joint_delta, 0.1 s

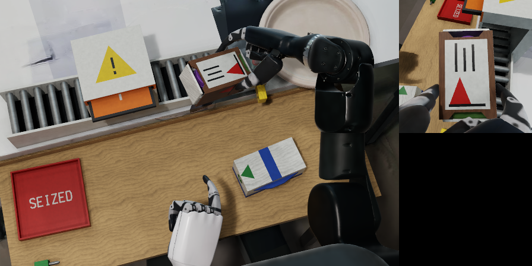R joints -60 -2 -32 29 -68 1 71, 551 -49 139, -17 71 -68, 96 26 4, 63, tips -18 72 179, -18 150 188, -23 86 125, -40 84 125, -57 84 117. L joints -3 14 -46 -26 136 4 -17, 354 52 93, 80 2 -60, 44 -69 58, 77, tips 21 77 170, 21 170 173, 26 105 118, 46 107 114, 62 108 107. Camera 123 74 1121, 31 -5 -95, -17 -99 0

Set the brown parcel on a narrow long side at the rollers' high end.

R541455582490660539517455t500500500 L500500500500500500500497t500500500i500500500
